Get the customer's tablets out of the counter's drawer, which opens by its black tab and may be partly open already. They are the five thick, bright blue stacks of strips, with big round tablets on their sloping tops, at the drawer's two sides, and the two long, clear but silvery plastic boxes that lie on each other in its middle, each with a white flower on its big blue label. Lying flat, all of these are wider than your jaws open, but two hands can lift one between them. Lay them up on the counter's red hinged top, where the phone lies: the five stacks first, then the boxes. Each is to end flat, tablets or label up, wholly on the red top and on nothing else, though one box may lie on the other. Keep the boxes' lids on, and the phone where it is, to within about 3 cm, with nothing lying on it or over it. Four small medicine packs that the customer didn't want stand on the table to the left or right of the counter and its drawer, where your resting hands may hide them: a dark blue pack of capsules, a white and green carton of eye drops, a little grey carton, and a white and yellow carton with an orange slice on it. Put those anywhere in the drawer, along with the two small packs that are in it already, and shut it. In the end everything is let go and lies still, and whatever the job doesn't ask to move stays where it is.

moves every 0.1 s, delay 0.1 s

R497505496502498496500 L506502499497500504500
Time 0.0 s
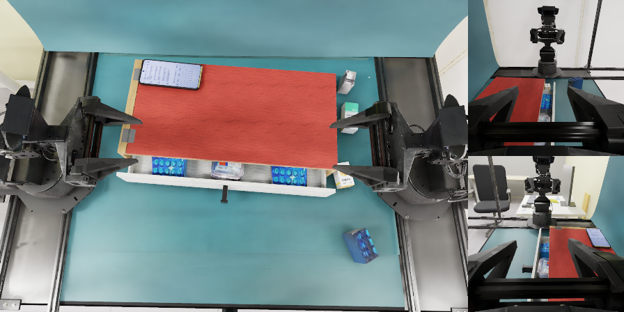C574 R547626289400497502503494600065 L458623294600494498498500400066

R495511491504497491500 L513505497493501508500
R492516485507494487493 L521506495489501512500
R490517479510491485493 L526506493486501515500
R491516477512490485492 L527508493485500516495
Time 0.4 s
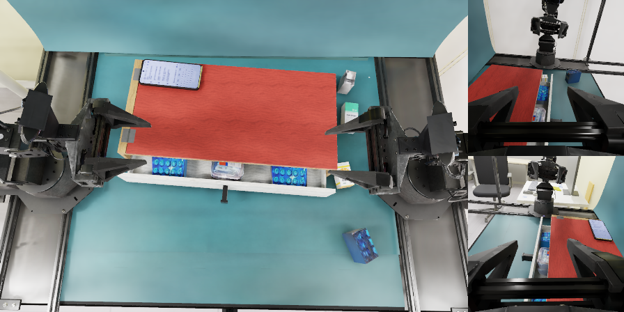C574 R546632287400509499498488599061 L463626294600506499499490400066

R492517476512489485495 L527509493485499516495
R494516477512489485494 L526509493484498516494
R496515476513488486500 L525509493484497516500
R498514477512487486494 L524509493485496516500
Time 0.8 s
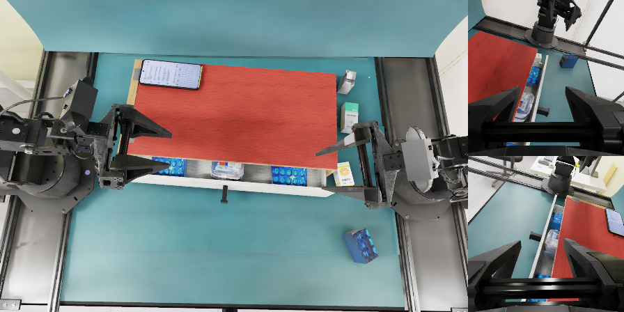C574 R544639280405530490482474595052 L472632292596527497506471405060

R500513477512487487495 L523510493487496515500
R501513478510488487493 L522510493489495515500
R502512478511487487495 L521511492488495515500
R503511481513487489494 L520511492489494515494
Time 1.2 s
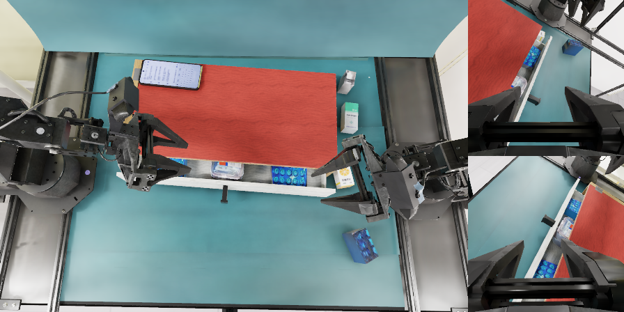C574 R545646274414549483463465586045 L479639291588547497521456413059

R504509483514487490500 L520511493488493515494
R504507486515486491495 L518512492489492515494
R504507488516486492500 L517513492489492515500
R505507489515487492495 L516513491490491515500
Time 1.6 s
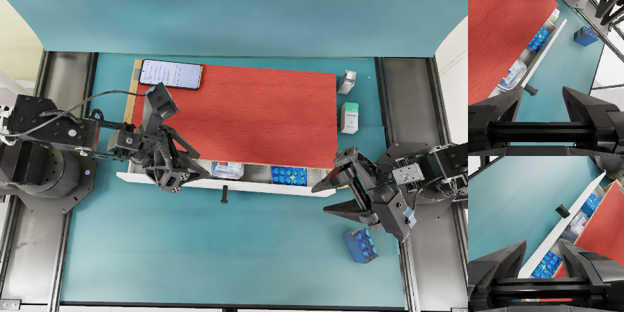C574 R547650271425564481445457571038 L486646289576565497540450423052

R505506489515487492500 L516513492490490515500
R505505491516487492494 L515513492491490515495
R505505492516486493500 L513514492492489515495
R505503493515486493495 L512514493493489515495
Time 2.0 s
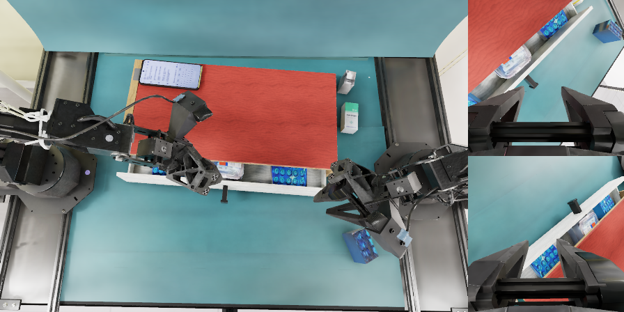C574 R550654269437576484429452552032 L490655287560580498561452437048

R506502494515487493500 L511513492493489515500
R506502495516487493494 L510514492494488515500
R506501496516487493500 L509514491495487515500
R506500498516487493494 L508513491496487514495
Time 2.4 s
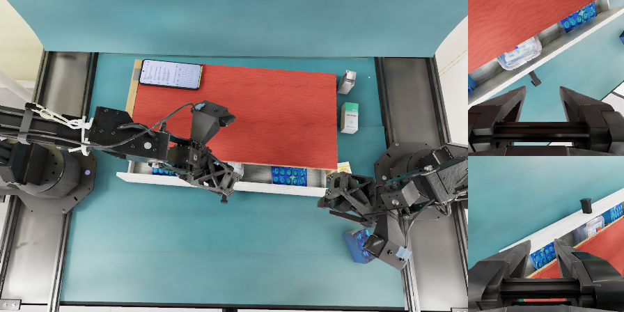C574 R552657269448585491417452530026 L493664285542591499580463453045

R505499498515487493500 L506514492496487514495
R504498498512489494500 L505513493497487514495
R502496497509492496500 L504511492498488513500
R500496497505495498500 L503504493499492509500
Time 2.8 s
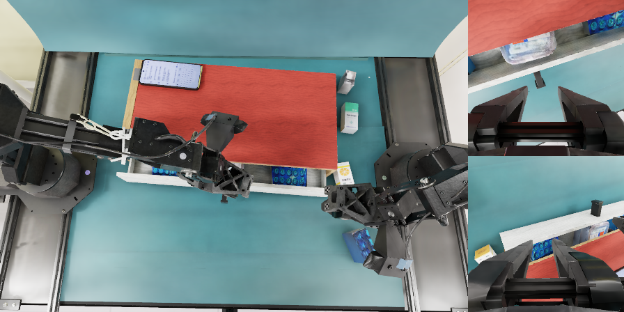C574 R554658270457590499410457509021 L494672283522598501593479470039

R499495497502497500500 L503501494500493507500
R498494496 L503500495500493506500
R498494496 L502500495500494505500
R498494496 L502498496500495504500
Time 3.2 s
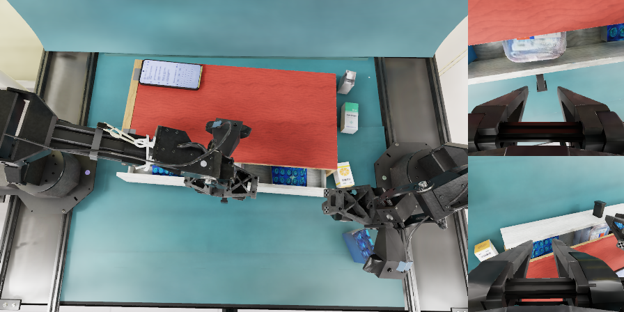C574 R554658270459591501409459506021 L495677282510599502598491481039

R498494496 L503495496500496502500
R499496497 L502495496500496503500
R500498499 L502495495500496503500
L502496495500495503500
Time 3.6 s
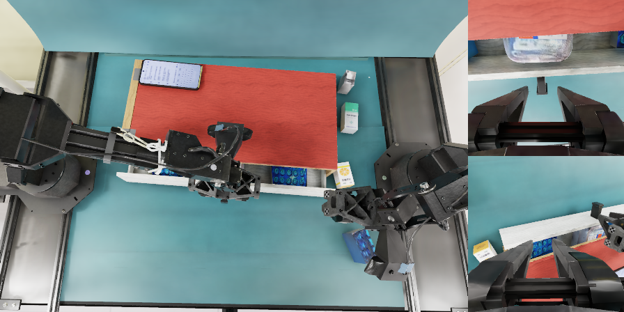C574 R554657269458591501409458505021 L495680281503600503599497487039

L502493496
L502491496
L503487497
L503488497
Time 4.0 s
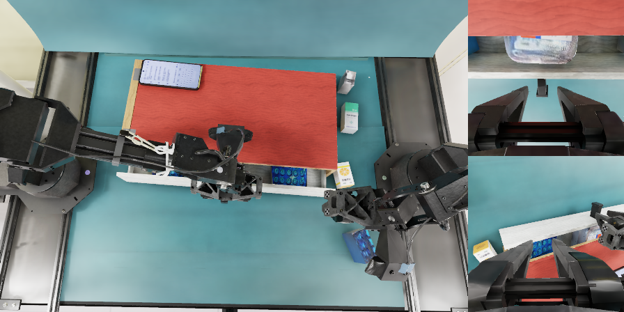C574 R554657269458591501409458505021 L495682281499600503600501491039

L502488496
L502487497
L502489497
L502489499
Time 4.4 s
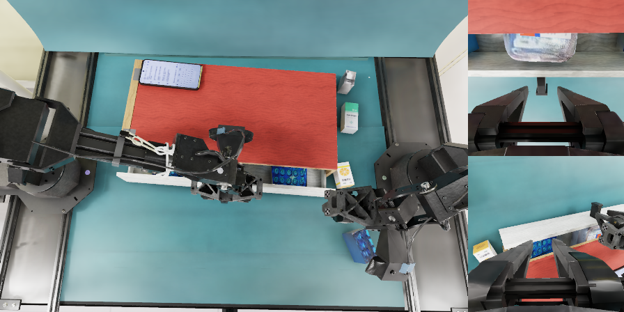C574 R554657269458591500409458505021 L495681280499600503600501491039

L502492500
L501495500
L500498500
hold
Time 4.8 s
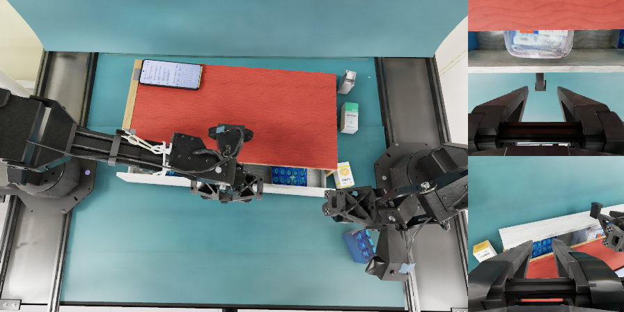C574 R554657269458591500409458505021 L495679280501600503600499491039

hold
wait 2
L498511500
L497521499
L495531498
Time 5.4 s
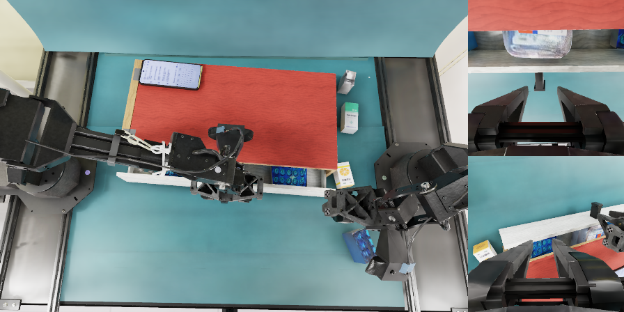C574 R554656269458591500409458505021 L495680280502600503600498491039

L494538498
L494536498
L494531499
L494522500501500503462
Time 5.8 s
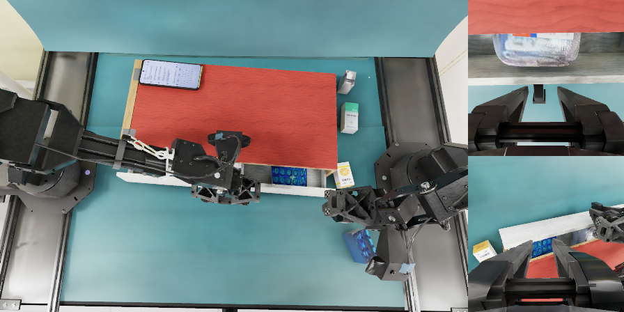C574 R554656269458591500409458505021 L495688279503600503600497491039

L495515500501500503462
L495511500501501503477
L497508500500501501489
L496509501500501501489
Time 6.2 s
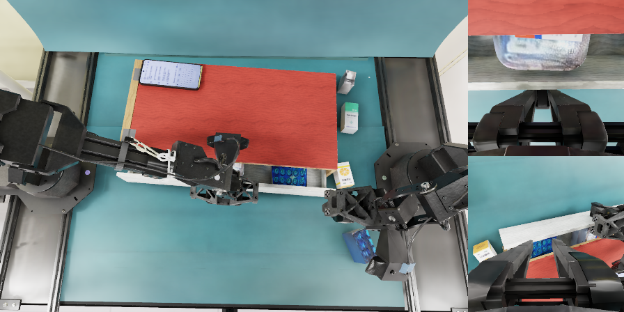C574 R554656269458591500409458505021 L494690279502600503600499491012

L497508501500500501489
L496508490
L496508480
L494508466
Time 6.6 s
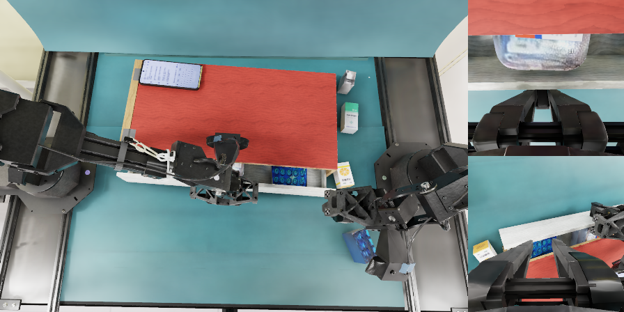C574 R554656269458591500409458505021 L494690279502600503600498491012

L493508455
L494508463
L494509462
L494509462
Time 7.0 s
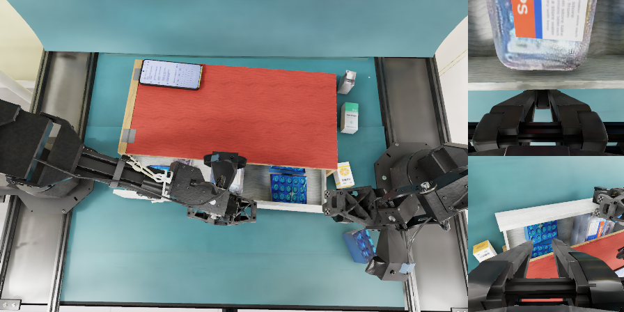C574 R554656269458591500409458505021 L493690267503600503600497491012

L495508469
L494508464
L494508461
L495508468
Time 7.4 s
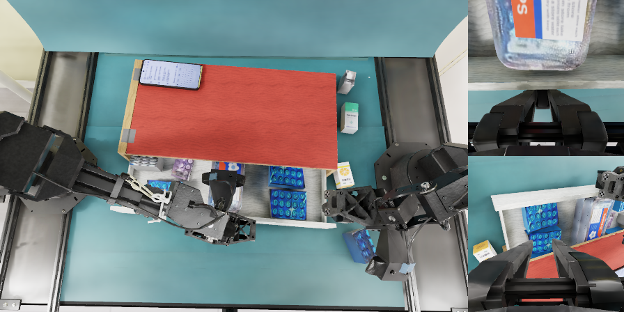C574 R554656269458591500409458505021 L492690257503600503600497491012

L494509464
L494509461
L494509468
L494508465
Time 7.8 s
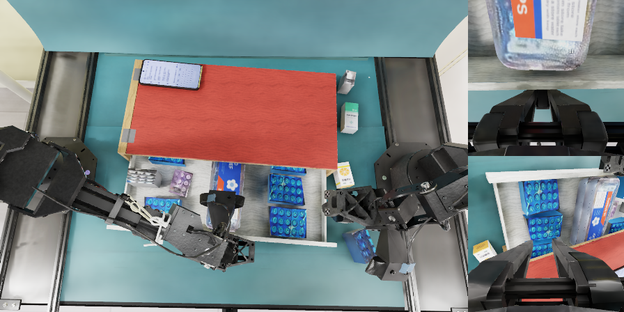C574 R554656269458591500409458505021 L491690246503600503600497491012

L494509462
L494509470
L495509473
L495509475
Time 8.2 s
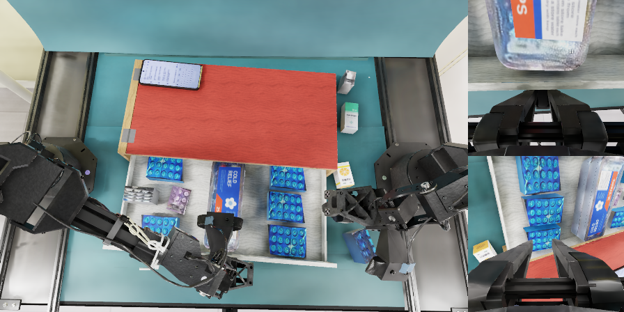C574 R554656269458591500409458505021 L490690235503600503600497491012

L495509476
L495509477
L495509484
L496509491
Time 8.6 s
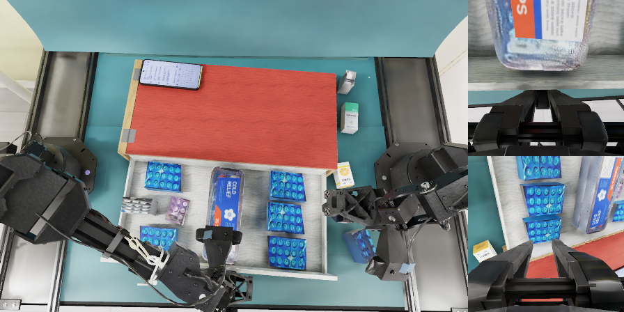C574 R554656269458591500409458505021 L490690229503600503600498491012

L496508492500501501517
L496509492500501501517
L496509493501501502513
L499505499
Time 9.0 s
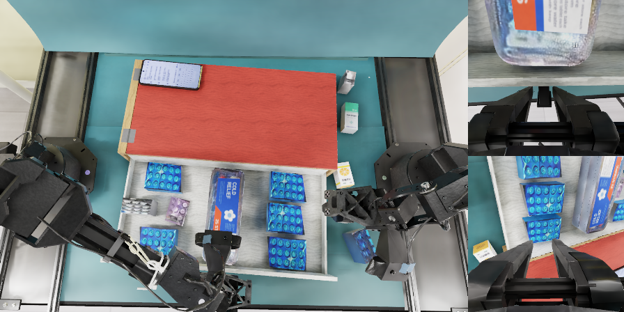C574 R554656269458591500409458505021 L489692227502600503599498490026

L501502503
L501500504
L501500504
L501490506
L502480508
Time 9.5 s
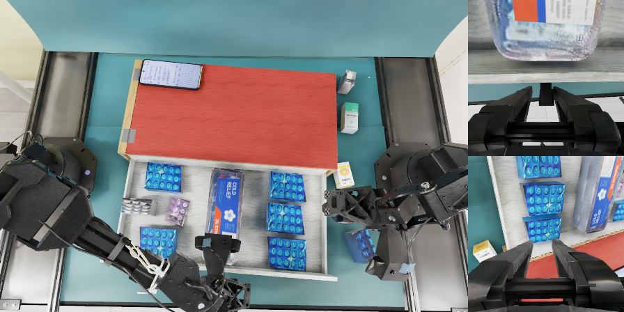C574 R554656269458591500409458505021 L488692226501600503599499489028

L502460509
L501443508
L501453504
L502472501498501497500
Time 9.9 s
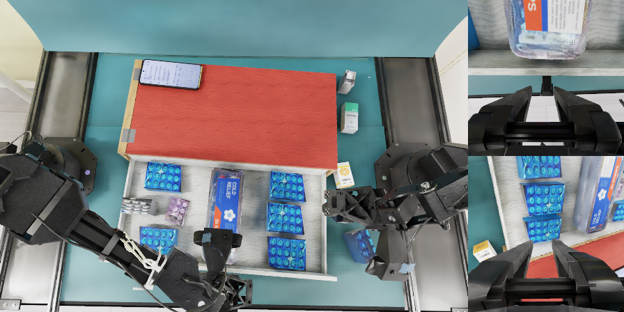C574 R554656269458591500409458505021 L489682229499600505600501491028

L502488501
L501491500
L501491501
L500492501
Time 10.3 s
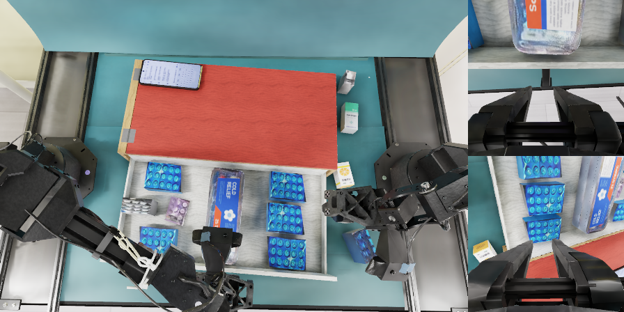C574 R554656269458591500409458505021 L489679229500600504600500490028

L500494501
L500498501
hold
hold
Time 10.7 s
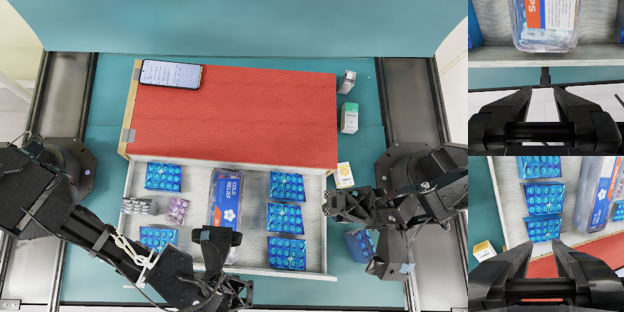C574 R554656269458591500409458505021 L489677229502600503599499490028

hold
R503498499 L500498506501505499500
R506498499500499500500 L502498512502510498500
R510496499500498501495 L503496519503515497500
R513496498500498500495 L505495525504518496500
R515498499 L506495526504520495500
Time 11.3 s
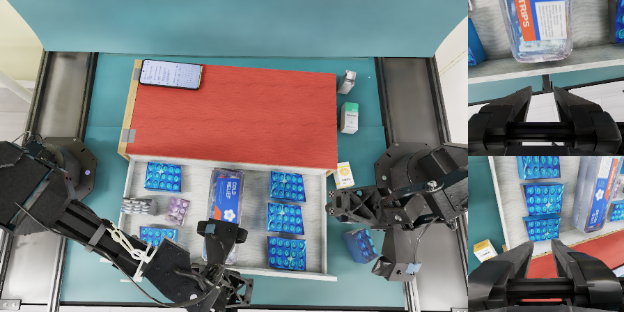C574 R555654269457590499410457504018 L489676234504600505597497475028

R515500500501498499500 L507496526504521495500
R513501500 L509497525504521495500
R511502500501498499500 L510498525505521495500
R507504500501498499494 L512499524505521495500
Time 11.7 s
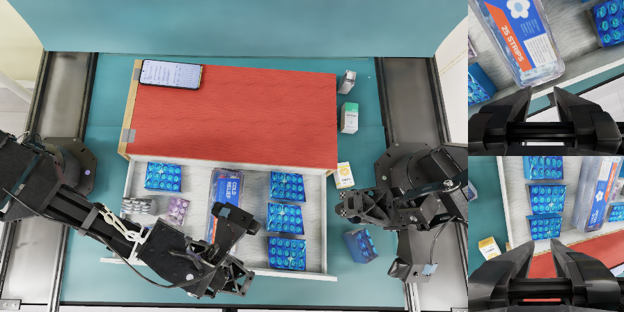C574 R559652268456590498410456501017 L493674244513599508584493447028

R505505500501498498494 L514500523505521495500
R503509500501498498495 L516502522504521495500
R502512500501498499500 L517502521504521494500
R500517501501498499500 L518504519504521494500
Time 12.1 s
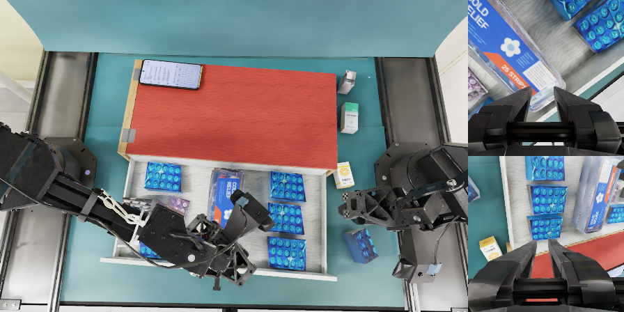C574 R560653268456590497410456500011 L497674251520598509568492427028

R498520501501498499500 L518504516504521495500
R496525501501498498500 L518506515504521495500
R495527502501498498500 L518507514504521495500
R495530503 L519508514504521495500
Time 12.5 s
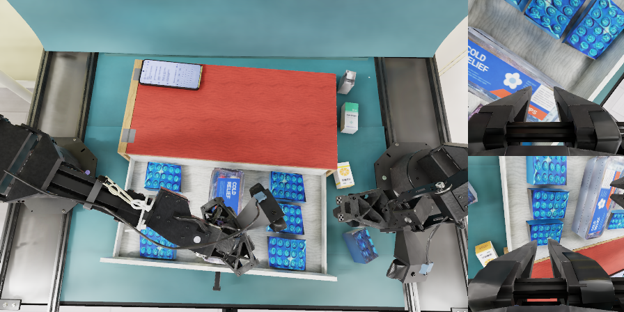C574 R558658267455589496411455497010 L504674257529596507545493411028

R495532503501499499500 L519509514504521495500
R494532503501498499500 L519511513504521495500
R495530503 L518511512504519496500
R498523504 L512513507503512498500
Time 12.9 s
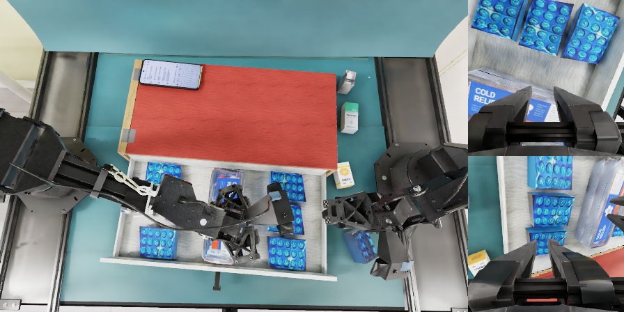C574 R555667267455589495411455494010 L511675262537593503519495402028

R499520503501499499495 L510513506502510499500
R499518503501499499495 L509513504502511499500
R500517503 L509513505501510499500
R501516504 L507513504501507499500
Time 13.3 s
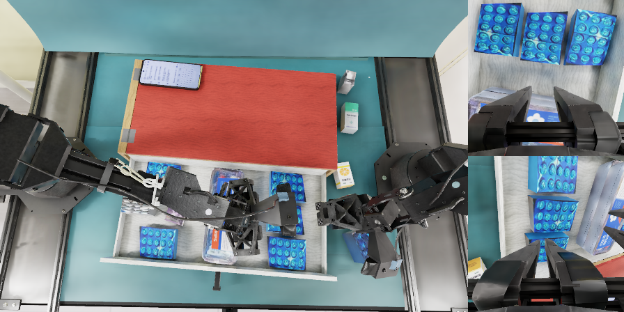C574 R553672267455589495411455493002 L514676265540592500503498400028

R501514504 L506512503501505500500
R501512504500501498496 L506512502501506500500
R502513504 L506512502501507500500
R502513504 L507510503501506499500
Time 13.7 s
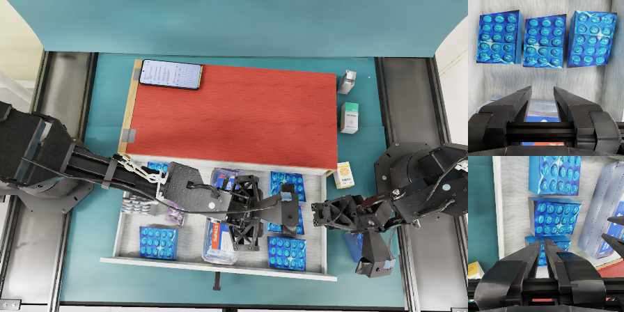C574 R552675267455589494411455492000 L516677266542591498495500400028

R503512504501500499500 L506510502500504500500
R503509504 L504510500
R504507505 L503510499
R504506504 L502509498
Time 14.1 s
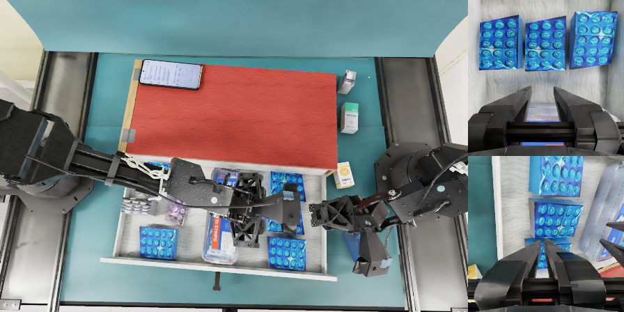C574 R551677267455589494411455491000 L517677268542591496490501400028

R505505504 L502509499
R505506504 L503507499
R503504503 L502507498
R501502502 L502505498
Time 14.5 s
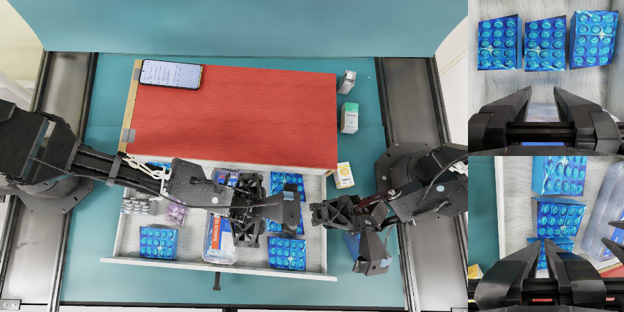C574 R552678268456589495411455491000 L517678267542591496490500400028

R501501501 L502502499
L502501499
L502499498
hold
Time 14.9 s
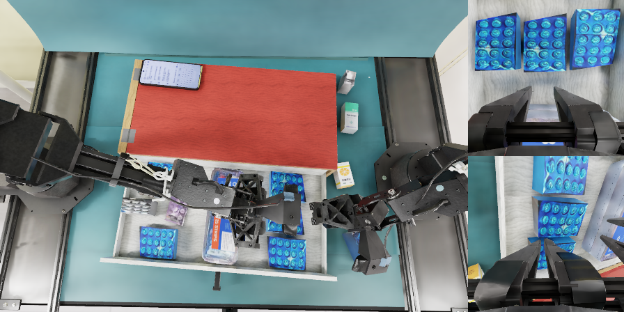C574 R552678268456590495411456492000 L518680267542591496490500400028

hold
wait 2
R501511502 L500511499501500502500
R503524503 L500523498501500504500
R502519503 L500519498500500503500
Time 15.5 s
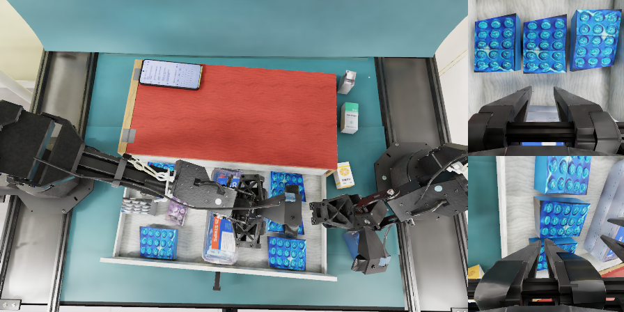C574 R552681268456590495411456492000 L518682267541591497490501401028

R500518501 L500518499
R498518500 L501518498
R499519500 L499520499
R499516501 L497519500
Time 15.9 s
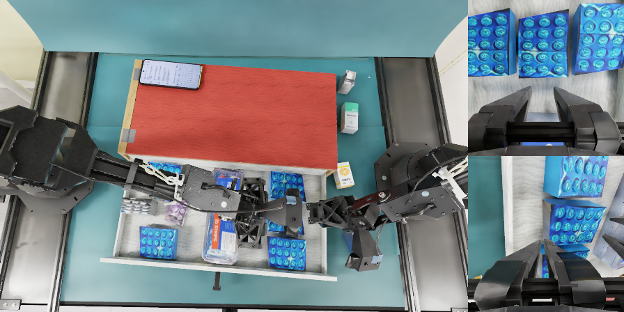C574 R553688269456590495411456493000 L519688267540592496490500401028

R498513501 L497518499
R497510500 L497515501
R498509500 L497513501
R498508500 L498511501
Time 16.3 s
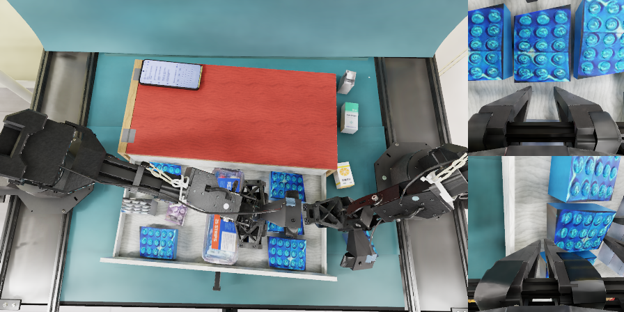C574 R552692269456590495411456492000 L520692267540592496490500401028

R498505501 L498510501
R497505500 L499509501
R497506501 L500509501
R498504500 L501505501
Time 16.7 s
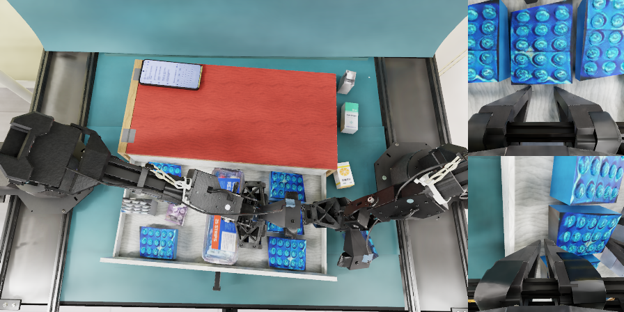C574 R551695269456590495411456492000 L520696267539592496489500401028

R498501500 L501502501
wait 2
R498499500
R498499499
hold
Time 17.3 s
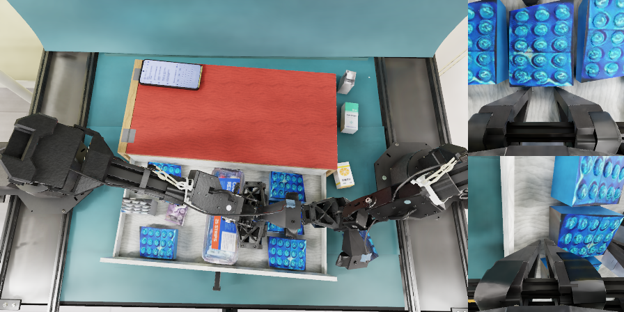C574 R551696269456590495411456492000 L520697266539592496490500401028

R494499500 L503499501
R488499500 L506500501
R484498499 L509500501
R484498498 L511499501
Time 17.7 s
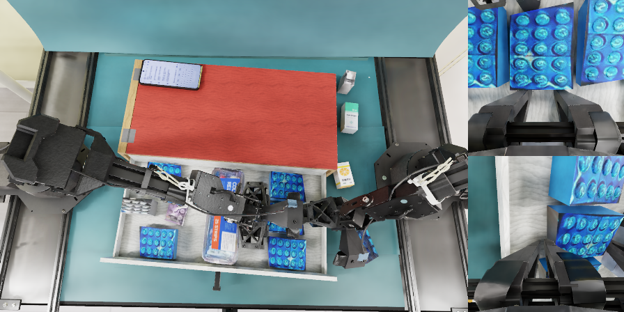C574 R549696270457590496410457492000 L522696266539592496490500401028

R488497497 L507498501
R489495498 L505497502
R489492498 L502492502
R489489498499499504500 L499489502500500497500
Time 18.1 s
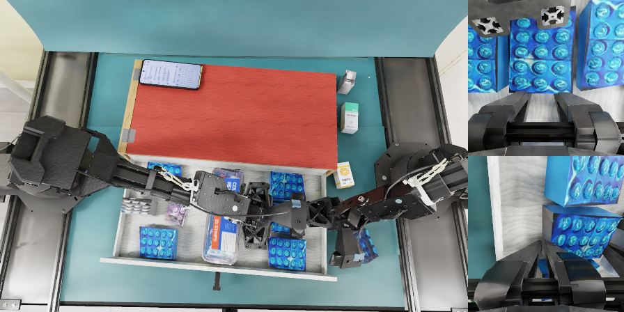C574 R548696269458591496410458492000 L522697266538593497491500400028

R489477498499499508500 L499478502501500493500
R490465498499500512500 L501464502501500489500
R493461497499499513500 L503458501500501487500
R496462496499498512500 L505457500500501487500
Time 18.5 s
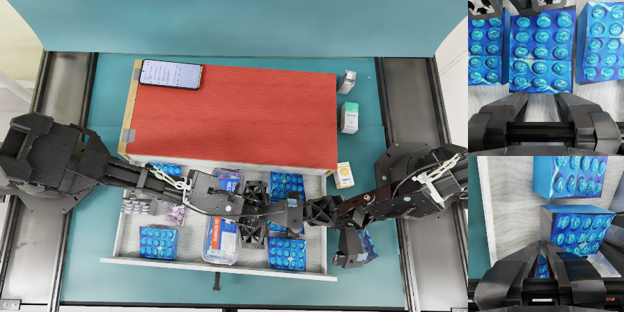C574 R547690270452588496413452493000 L522692267543590497491502400028

R497474497499499508500 L504470500500501491500
R497486497499499505500 L503480501500500495500
R496493497 L503487501500500497500
R496495497 L502489501500500497500
